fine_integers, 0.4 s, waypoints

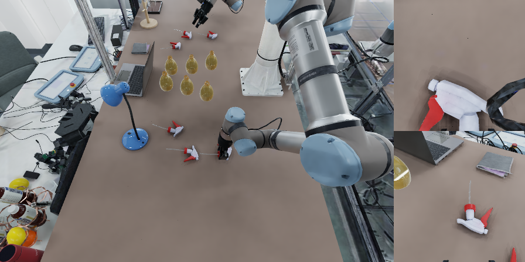R 440 -438 154, 56 31 -77, 49 -87 0, 49. L 276 561 21, 12 2 -99, -9 100 1, 49. Camera 368 1117 1009, 3 -58 -82, -100 -3 -1
44039,-43786,15443,-27081,-7097,-9881,4909,27583,56106,2076,-1355,30156,265,4933

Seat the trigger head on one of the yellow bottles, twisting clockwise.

44039,-43785,15443,-27094,-7083,-9876,4860,27581,56151,2079,-1346,30156,271,1603
